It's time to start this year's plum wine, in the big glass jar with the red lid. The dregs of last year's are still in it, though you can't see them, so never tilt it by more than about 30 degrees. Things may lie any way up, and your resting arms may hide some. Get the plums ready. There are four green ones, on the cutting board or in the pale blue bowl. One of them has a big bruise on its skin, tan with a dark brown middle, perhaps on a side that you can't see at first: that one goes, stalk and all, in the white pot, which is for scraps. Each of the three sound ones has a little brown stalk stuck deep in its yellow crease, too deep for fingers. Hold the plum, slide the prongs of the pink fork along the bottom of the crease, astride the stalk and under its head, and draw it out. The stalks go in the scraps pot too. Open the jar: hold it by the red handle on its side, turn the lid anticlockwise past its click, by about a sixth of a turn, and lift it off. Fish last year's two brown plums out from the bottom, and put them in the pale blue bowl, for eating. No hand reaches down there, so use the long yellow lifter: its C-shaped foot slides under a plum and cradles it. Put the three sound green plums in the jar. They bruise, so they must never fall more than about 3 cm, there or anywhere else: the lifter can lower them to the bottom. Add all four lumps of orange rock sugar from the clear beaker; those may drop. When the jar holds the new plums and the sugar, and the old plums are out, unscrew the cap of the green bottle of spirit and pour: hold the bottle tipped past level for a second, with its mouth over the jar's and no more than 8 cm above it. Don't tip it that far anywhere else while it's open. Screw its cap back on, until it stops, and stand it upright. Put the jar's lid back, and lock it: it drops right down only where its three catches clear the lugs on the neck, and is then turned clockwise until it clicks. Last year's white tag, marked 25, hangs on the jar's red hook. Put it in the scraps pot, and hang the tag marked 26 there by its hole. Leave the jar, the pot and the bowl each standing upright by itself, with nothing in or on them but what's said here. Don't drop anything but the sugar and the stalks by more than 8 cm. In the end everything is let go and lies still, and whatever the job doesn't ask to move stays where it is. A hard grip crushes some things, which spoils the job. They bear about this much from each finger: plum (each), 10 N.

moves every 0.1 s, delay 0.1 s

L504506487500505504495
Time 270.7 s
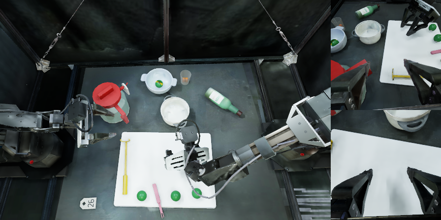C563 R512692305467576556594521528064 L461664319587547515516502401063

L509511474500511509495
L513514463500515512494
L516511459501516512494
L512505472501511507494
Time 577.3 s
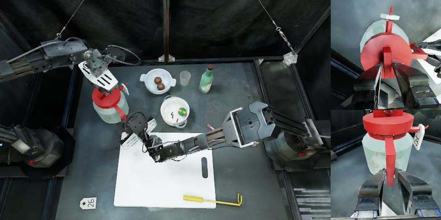C563 R461688337433521571573501568014 L447668353500600499573500432014

L500503500500510501490
L501503500500505500490
L501503500500504500490
L501503500500504500490
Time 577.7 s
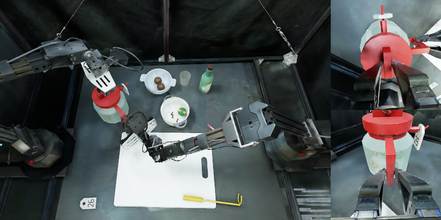C563 R461688337433521571573501568014 L447668353500600499565500424014

L501503500500504500490
L501503500500503500490
L501503500500503500490
L501503500500503500490
L501503500500503500490
L501503500500503500490
L501503500500503500490
L501503500500503500490
L501503500500503500490
L501503500500503500490
L501503500500503500521
L501503500500503500521
L501502500500502500517
hold
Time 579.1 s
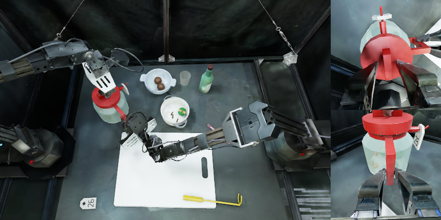C563 R461688337433521571573501568014 L447669353500600499562500422032

hold
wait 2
R500500500500500500521
R500500500500500500521
R500500500500500500517
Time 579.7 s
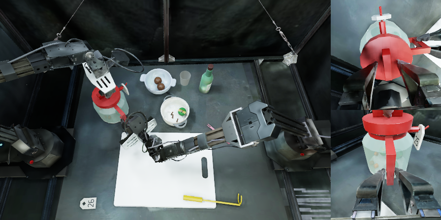C563 R461688337433521571573501568024 L447669353500600499562500422034

hold
hold
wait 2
L501486501500500501500
L501473501
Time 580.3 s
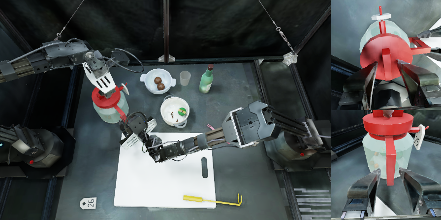C563 R461688337433521571573501568034 L447669352499600499562500422034

L508467507498499503516
L514469512496498505516
R507498493 L522485518493498508509
R514496485 L528500524492497510500
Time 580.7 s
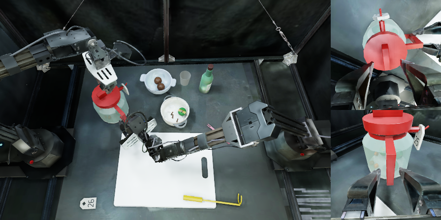C563 R461688337433521571573501568034 L449660354493600494562500422049

R513495486 L520504519495497506500
R510490483 L518510518496497505500
R510490485 L518513518496497505500
R511491487 L519515518495497506500
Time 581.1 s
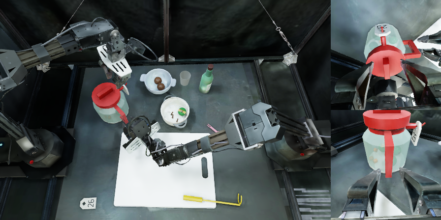C563 R465689333434521572573499568034 L456664360484598486563500423049

R509491489 L516512516496497505500
R507492491 L511506512498497502500
R504493494 L508505509499497501500
R503494495 L507505509499498501500
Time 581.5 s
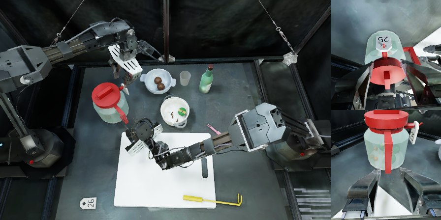C563 R467688331434521572573499568034 L460669364478596481565499424049

R503494496 L506506508498498502500
R502494496 L506504507
R502494496 L505502507499498501500
R502496497 L505502507499498501500
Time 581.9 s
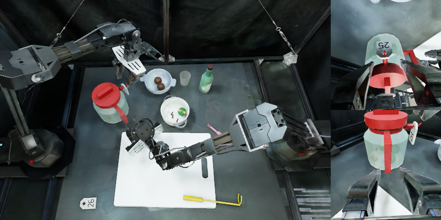C563 R467687331434521572573500568034 L462672366475594478565499424049

R501498498 L504502507
R500498499 L504501507500498501500
L503499506
L502497504
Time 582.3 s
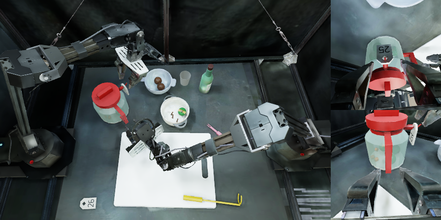C563 R467686330433521571573501568034 L463675367473593476566499425049

L501496504
L501495504
L501495504
L501495504
L500496503
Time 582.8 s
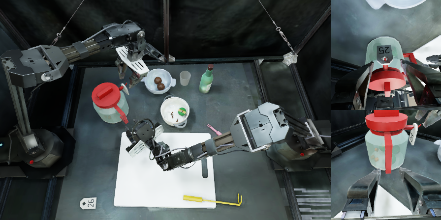C563 R467686330433521571573501568034 L463675367473593476566500425049

L500497502
L500497501
L500498500
hold
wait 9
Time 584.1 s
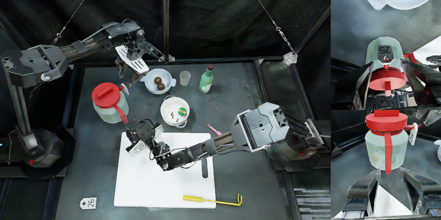C563 R467686330433521571573501568034 L463674368473593476567500426049

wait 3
L498508499
L496516497
L493521495
L492522494
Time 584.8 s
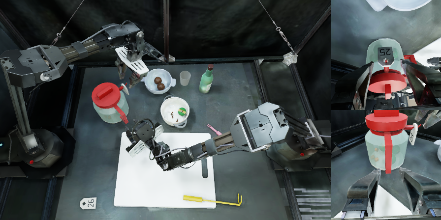C563 R467686330433521571573501568034 L463677367474594477567500426049

L492521494
L493520494
L494514496
L496508498
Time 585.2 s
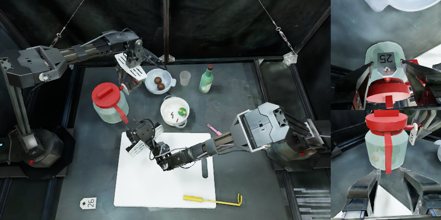C563 R467686330433521571573501568034 L461683366474594477567500426049

L497504498
L497503498
L497503498499500501460
L497502498499500501460
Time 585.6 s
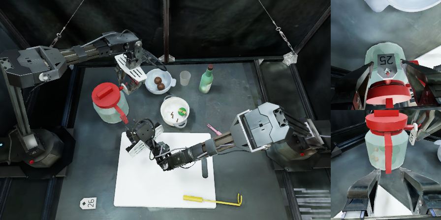C563 R467686330433521571573501568034 L461684366474594477567500426043

L497502498499500500464
L498501499499500500466
L499501500500500500466
L499501500500500501466
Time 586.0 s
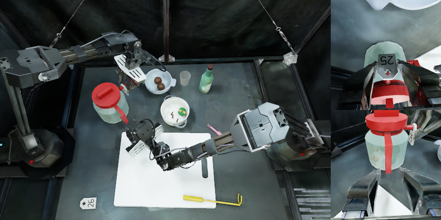C563 R467686330433521571573501568034 L461684365475594476567499426035

L501500501503500496490
L502498502507500493490
L505498505511500488490
L507498506513501484490
L509497507515501482490
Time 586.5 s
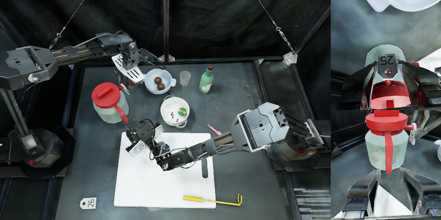C563 R467686330433521571573501568034 L461683366484597484567499426035

L510497507516500482490
L510495506515500483490
L510494506515501483490
L511493505512501486490
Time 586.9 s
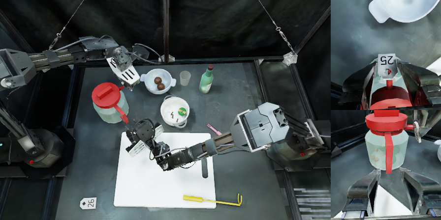C563 R467686330433521571573501568034 L464682370504600503567500426035

L511493505510501488490
L510493504506500493490
L510493504504500495490
L512492505502501498490
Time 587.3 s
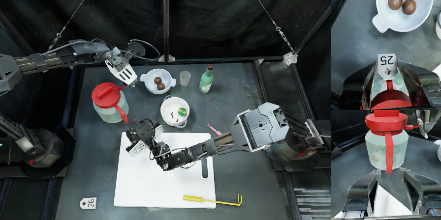C563 R467686330433521571573501568034 L466679372516598515567500426035

L515490508
L520487508
L523489506
L529491493498502502490
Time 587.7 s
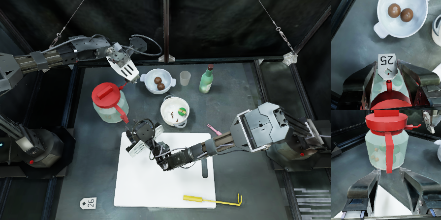C563 R467686330433521571573501568034 L469675374517597516567500426035

L535492482497503504490
L530496482497503503490
L530499480498503503490
L532502479498502503490
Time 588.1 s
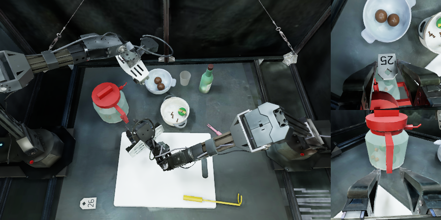C563 R467686330433521571573501568034 L477672370514598513566500425035

L537503474497502504490
L531502478498503503490
L530504478498503502490
L532506478498502503490
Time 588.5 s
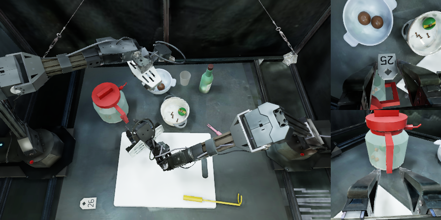C563 R467686330433521571573501568034 L487672363510599509564500423035

L536508474498501503490
L530507477498502502490
L529508478498502502490
L531511477498502503490
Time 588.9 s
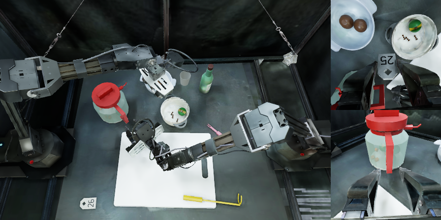C563 R467686330433521571573501568034 L496674356507600506563500422035

L535514473498502504490
L528510476498503502490
L525515479498503502490
L524520482497502502490
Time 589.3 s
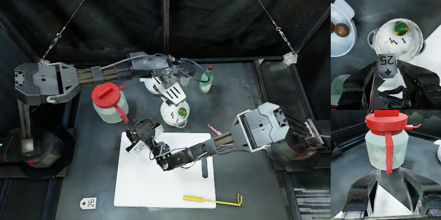C563 R467686330433521571573501568034 L505678349503600504561501421035

L519517486498501502490
L514516489
L510518492
L508521495
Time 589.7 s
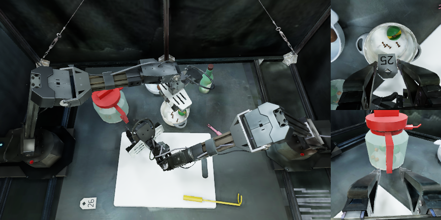C563 R467686330433521571573501568034 L509684346501600501561501421035

L506521495
L503520495
L503514495
L502513495
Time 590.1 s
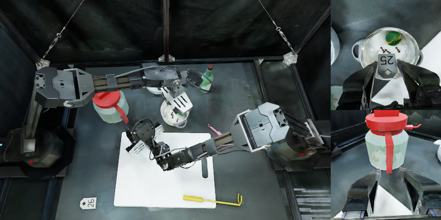C563 R467686330433521571573501568034 L510689346502600502561500421035

L502513495
L502515494
L502514496
L502514496
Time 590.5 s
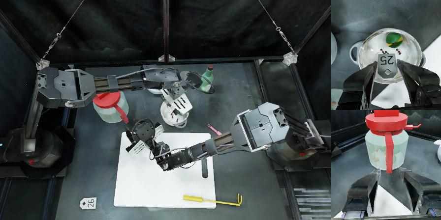C563 R467686330433521571573501568034 L510692346502600502561500421035

L502512495
L502510495
L502507495
L502506495
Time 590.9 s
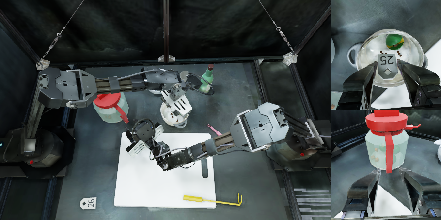C563 R467686330433521571573501568034 L510694346502600502561500421035

L502506495
L501504495
L501502497
hold
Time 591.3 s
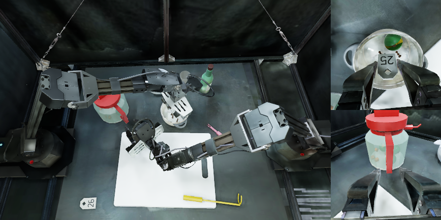C563 R467686330433521571573501568034 L511695345501600501561500420035

hold
hold
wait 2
L500499500500500501514
L500499500500500501511
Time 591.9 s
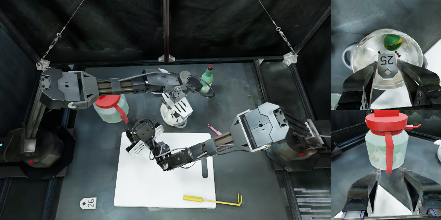C563 R467686330433521571573501568034 L511695345501600501560500420035

L501499500500500500509
L502498501
L502498501
L502498501
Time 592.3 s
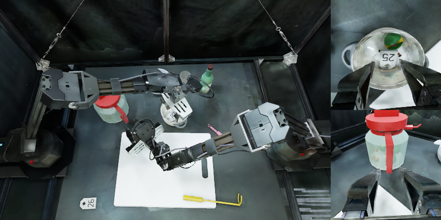C563 R467686330433521571573501568034 L510696345500600501561501420045

L502498501
L502499500
L501485500
L500471500
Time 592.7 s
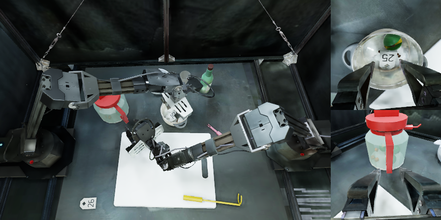C563 R467686330433521571573501568034 L511695345501600501561501420045

L500459499499500498505
L501450498499500495505
L503441495497500488500
L503439493496500482500
